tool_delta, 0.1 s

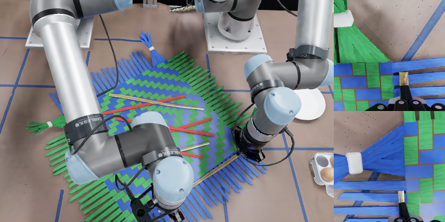R 43 782 131, 0 100 0, -56 0 83, 0. L 288 781 301, 0 100 0, 56 0 -83, 1. Camera 802, 5 87 50, 100 -6 0

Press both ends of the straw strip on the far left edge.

R500501499499500500501 L500501500500501501499
